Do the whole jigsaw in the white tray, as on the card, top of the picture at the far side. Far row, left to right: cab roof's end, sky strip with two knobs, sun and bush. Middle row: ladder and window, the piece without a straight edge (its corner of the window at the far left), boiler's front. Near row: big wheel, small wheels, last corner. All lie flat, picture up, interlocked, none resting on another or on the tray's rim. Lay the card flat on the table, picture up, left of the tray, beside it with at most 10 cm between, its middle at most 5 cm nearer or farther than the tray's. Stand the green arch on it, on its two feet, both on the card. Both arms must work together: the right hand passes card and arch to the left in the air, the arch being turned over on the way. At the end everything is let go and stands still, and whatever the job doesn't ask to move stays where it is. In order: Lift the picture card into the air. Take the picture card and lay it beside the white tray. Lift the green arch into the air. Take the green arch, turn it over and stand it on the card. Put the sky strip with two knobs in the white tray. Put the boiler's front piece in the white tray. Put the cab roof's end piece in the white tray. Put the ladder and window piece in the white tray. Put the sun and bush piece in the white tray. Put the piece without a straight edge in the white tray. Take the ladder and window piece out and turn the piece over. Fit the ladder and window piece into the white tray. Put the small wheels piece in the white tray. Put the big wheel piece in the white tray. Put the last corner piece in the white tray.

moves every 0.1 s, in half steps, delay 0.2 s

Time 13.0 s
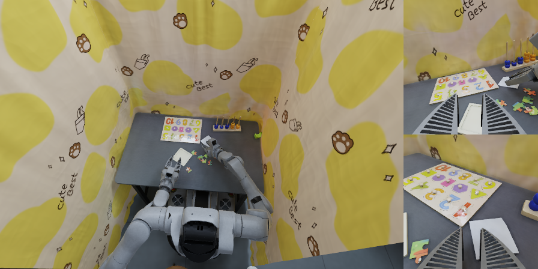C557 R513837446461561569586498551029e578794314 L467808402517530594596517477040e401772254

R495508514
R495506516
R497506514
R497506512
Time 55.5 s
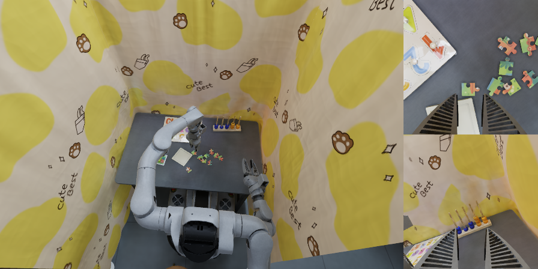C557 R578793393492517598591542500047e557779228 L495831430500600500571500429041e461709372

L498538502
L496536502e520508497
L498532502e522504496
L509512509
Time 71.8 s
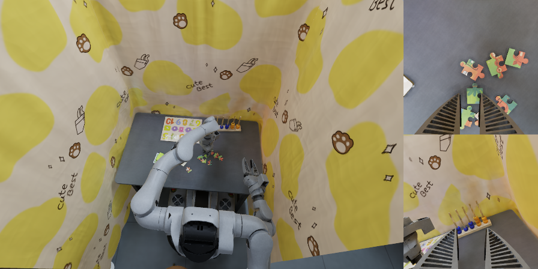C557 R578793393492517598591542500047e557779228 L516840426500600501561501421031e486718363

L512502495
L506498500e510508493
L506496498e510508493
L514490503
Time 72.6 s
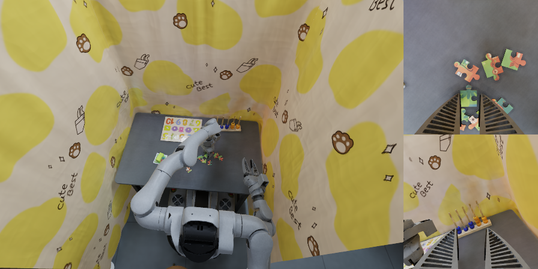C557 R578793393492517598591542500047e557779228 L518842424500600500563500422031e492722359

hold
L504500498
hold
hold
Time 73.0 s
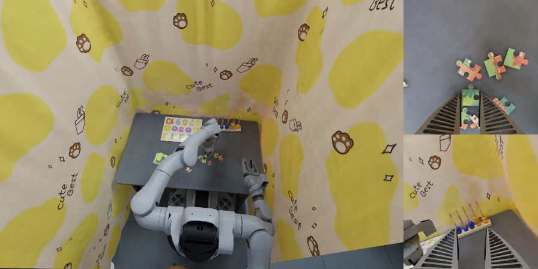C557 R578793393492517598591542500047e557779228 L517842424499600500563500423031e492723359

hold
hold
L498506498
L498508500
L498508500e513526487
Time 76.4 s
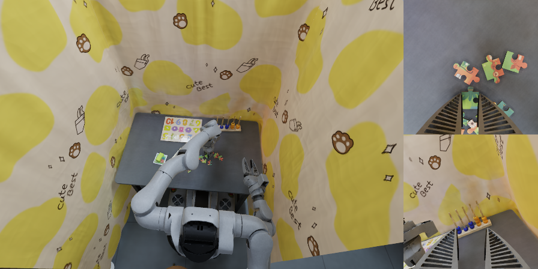C557 R578793393492517598591542500047e557779228 L518844424501600499564499423026e494727357

L492472503502506502500
L486468507502516500500e435410549
L483468509502524500500e431412545
L475474514504532500500
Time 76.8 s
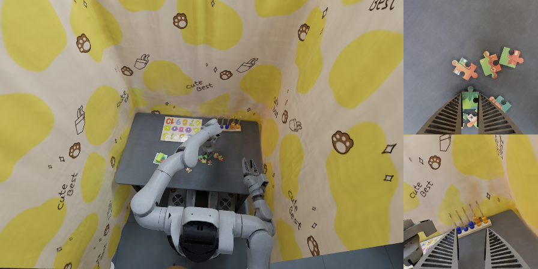C557 R578793393492517598591542500047e557779228 L518842423500600498562499422026e493723358

L475486510502540500500
L473490510502550498500
L475492510502556498500
L473492508502562498500
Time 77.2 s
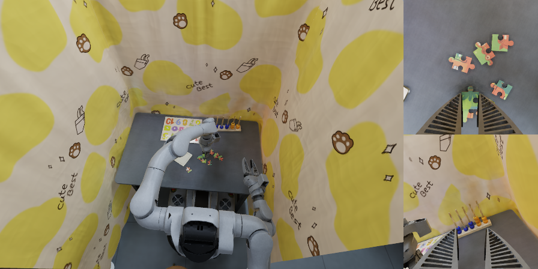C557 R578793393492517598591542500047e557779228 L513839423500600499538499408024e480709366

L474492506502566498500
L472492504502572498500
L500500500500500500500
L500500500500500500500
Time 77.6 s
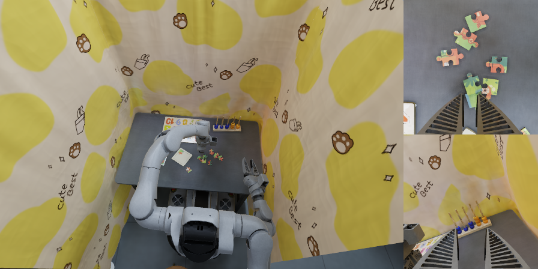C557 R578793393492517598591542500047e557779228 L507839424500600499493499400021e473702368

L488506499500518502500
L494498500500510500500
L498496506
L498496504
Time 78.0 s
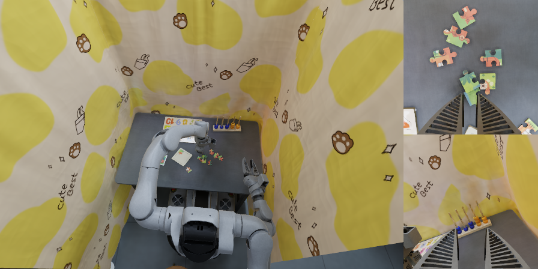C557 R578793393492517598591542500047e557779228 L507839423500600499486499401021e471701368

L498496504
L500498504502496500509
L504500504502490500509
L512502499500478500505
L518506499500470500500
L520510497500466502500
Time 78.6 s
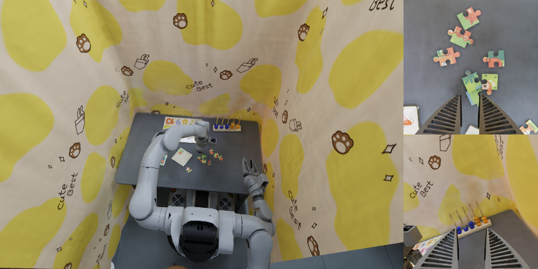C557 R578793393492517598591542500047e557779228 L507839424500600500491500400029e472702368

L520512495500464502500
L519512493500466500500
L517512493500468502500
L512510493500476502500
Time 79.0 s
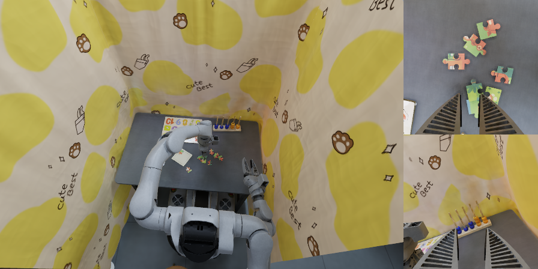C557 R578793393492517598591542500047e557779228 L511839424500600501513501401030e476705367

L511508491498484500500e504520502
L504506496498490500500
L492508499
L494504498
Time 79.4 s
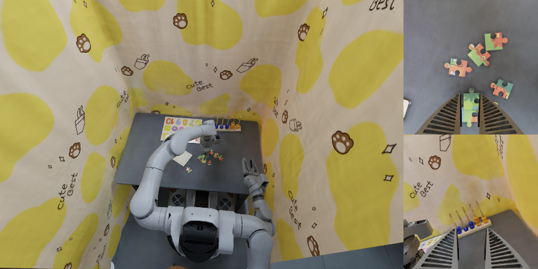C557 R578793393492517598591542500047e557779228 L515840423500600501530501405030e479709367

hold
hold
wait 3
L500502500500500500470
L500502498500500500470
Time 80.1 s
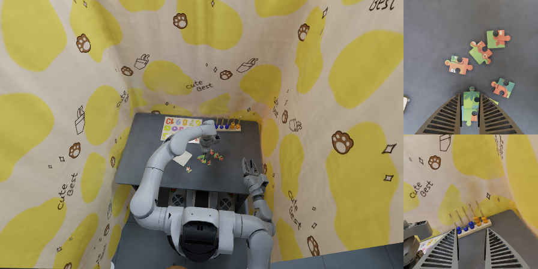C557 R578793393492517598591542500047e557779228 L514841423499600500532500405030e478710367

L502504498500500500491
L502504498
L502506496
L502506496
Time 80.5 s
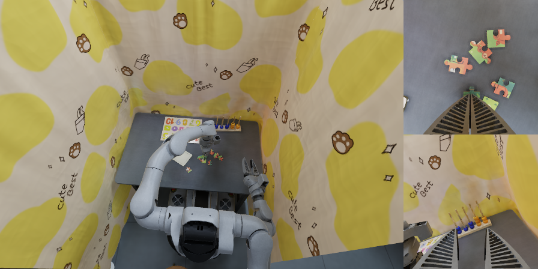C557 R578793393492517598591542500047e557779228 L514841423499600500532500405000e478710367

L504506496
L502506496
L502506496
L504506498
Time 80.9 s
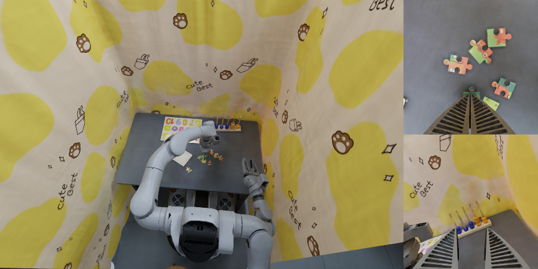C557 R578793393492517598591542500047e557779228 L514842423499600501532501405000e478710367

L504506498
L504504498
L504504498
L504504498
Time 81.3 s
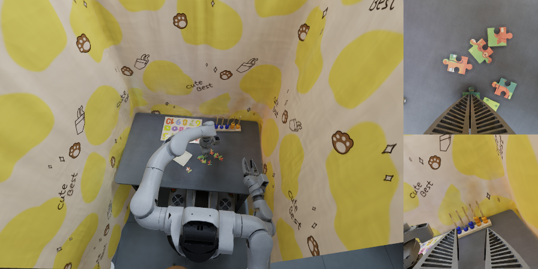C557 R578793393492517598591542500047e557779228 L514843423499600500532501405000e478711367

L506504500
L506502500
L510502501
L512502503
L512502503
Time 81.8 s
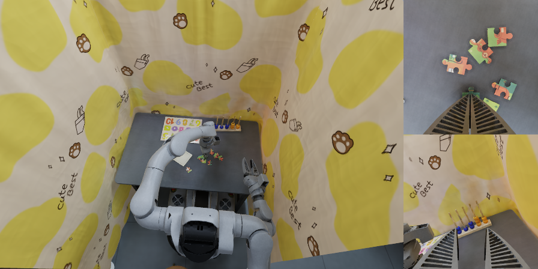C557 R578793393492517598591542500047e557779228 L514844423499600500532500405000e479712367

L514502505
L516504505
L518504505
L516504505
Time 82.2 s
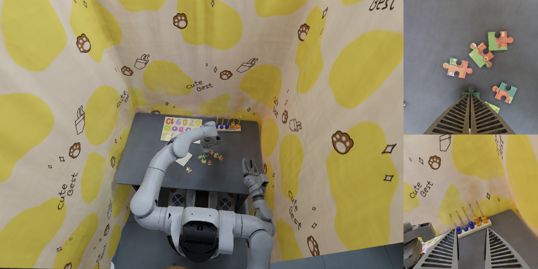C557 R578793393492517598591542500047e557779228 L516844424499600500532500405000e482714366

L518504505
L516504503
L516504501e506510498
L512502501e500508500
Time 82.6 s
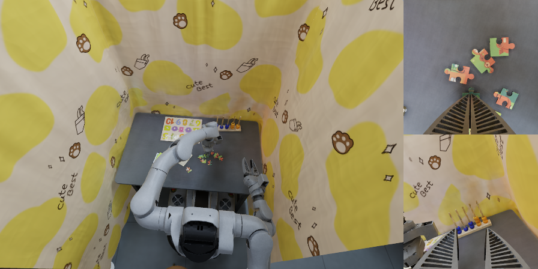C557 R578793393492517598591542500047e557779228 L518844425499600500533500405000e485717364

L502504498
L500500498
L502494498
L502490500
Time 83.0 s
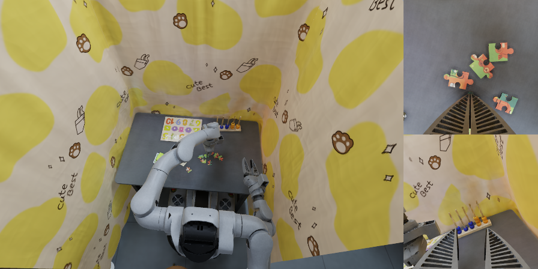C557 R578793393492517598591542500047e557779228 L520844425499600500532500405000e486718363

L500486502
L502490500
L502494500
L504498500
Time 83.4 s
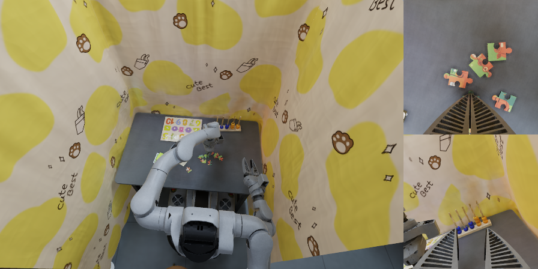C557 R578793393492517598591542500047e557779228 L519843425499600500531501405000e486717364

L504498500
L504498500
L504500498
hold
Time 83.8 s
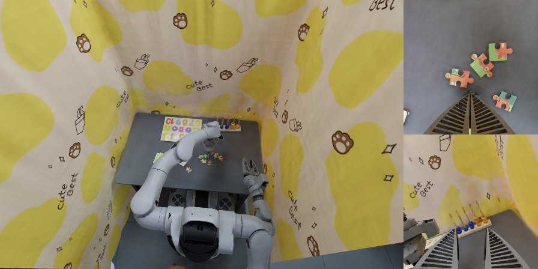C557 R578793393492517598591542500047e557779228 L519842425499600500532501405000e486717364

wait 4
L498500500500500500532
L494500498500500500532
L492498499500500500521e479486512
L490498501
L486502503
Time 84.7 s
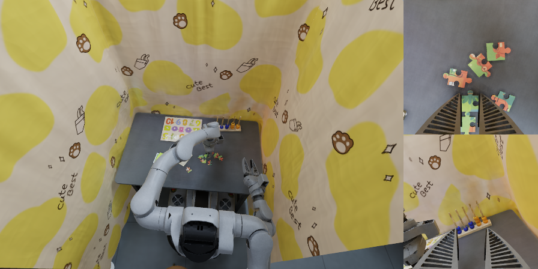C557 R578793393492517598591542500047e557779228 L520842424500600500531500405030e485717364

L490502501
L494502500
L494500500
L496500502
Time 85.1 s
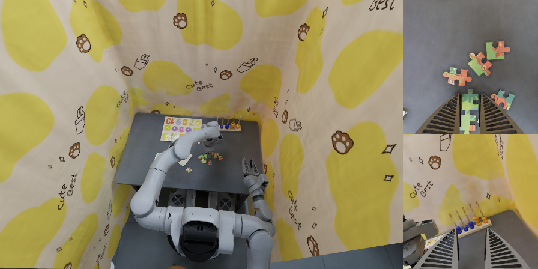C557 R578793393492517598591542500047e557779228 L519842424500600500531500405032e483716365

L496500502
hold
hold
hold
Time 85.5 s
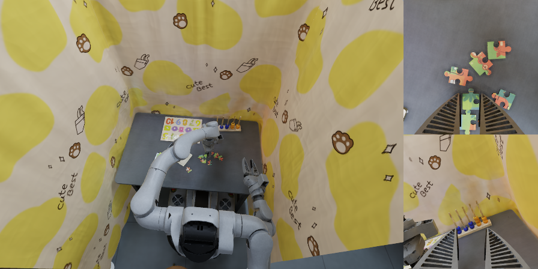C557 R578793393492517598591542500047e557779228 L519842425500600500532500405032e483716365

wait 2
L498500498
L496500496
L494502498
L496504496
L498506496
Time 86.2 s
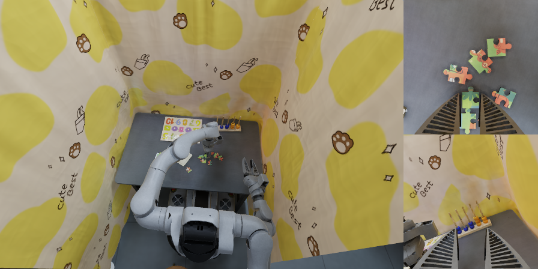C557 R578793393492517598591542500047e557779228 L518843424499600500531501405032e482716366

L498506496
L500504496
L502504496
L502504496
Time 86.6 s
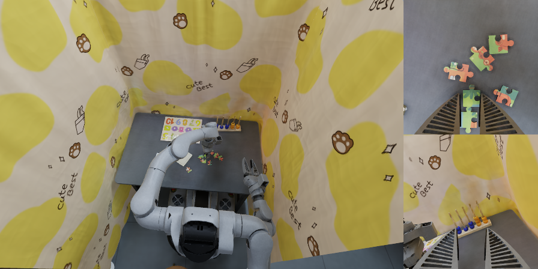C557 R578793393492517598591542500047e557779228 L517844424499600501531501405032e481715366

L504504496
L504504498
L504506498
L504506496500500498495
L504504496500500498495
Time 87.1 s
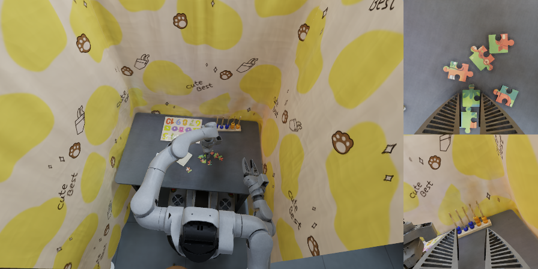C557 R578793393492517598591542500047e557779228 L516844424499600500532501405032e480716367

L502502498500500498495
L500500500500500498495
L500502500500500498495
L502502500500500500495e506502498
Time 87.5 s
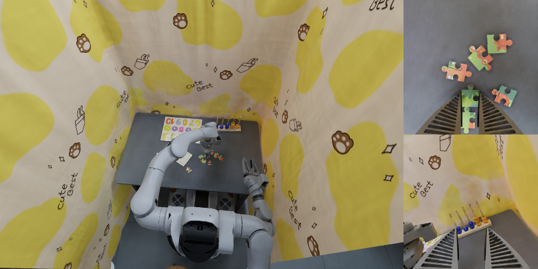C557 R578793393492517598591542500047e557779228 L517844424499600500532500405027e479715367

L502500500500500500495e508504497
L502500500500500500495
L502502500500500498507
hold
